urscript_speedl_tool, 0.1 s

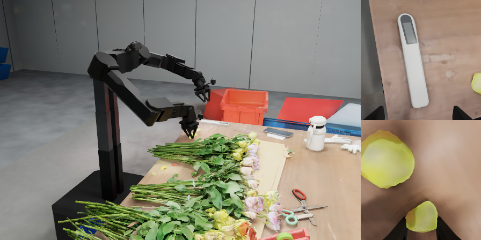R 60 772 1848, 13 99 11, 64 0 -77, 26. L 165 641 2129, 36 85 -38, -49 -17 -85, 59. Camera 788, 0 34 94, 100 0 0

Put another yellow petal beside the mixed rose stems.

speedl(in_tool([0.000, 0.000, -0.003, -0.01, -0.02, 0.06]), a=5) # right
rq_move(190) # right
speedl(in_tool([0.000, 0.000, 0.000, 0.00, 0.00, 0.00]), a=5) # left
rq_move(103) # left
